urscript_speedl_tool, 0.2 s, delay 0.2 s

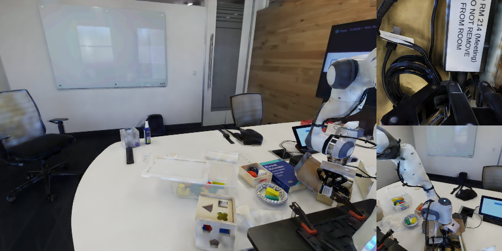R 775 650 824, 0 100 0, -77 0 64, 18. Camera 670, 1 35 94, 100 -2 0

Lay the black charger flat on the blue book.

speedl(in_tool([0.000, 0.000, 0.000, 0.00, 0.00, 0.00]), a=5)
rq_move(208)
